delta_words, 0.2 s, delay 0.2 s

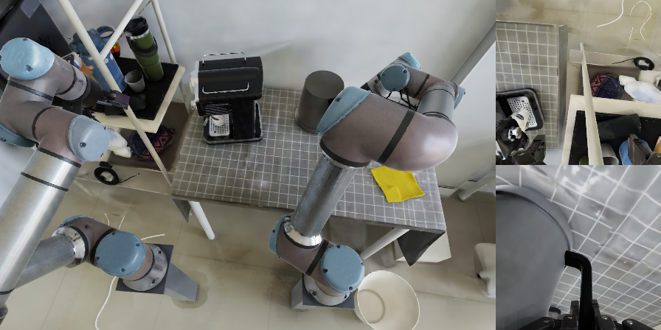R 299 895 699, -64 76 -12, 27 8 -96, 16. L -411 633 563, 3 90 43, -100 -1 9, 88. Camera 1030, -3 87 49, 100 3 0

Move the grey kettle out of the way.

R left 6 up 32 near 8 cw 1 close 16
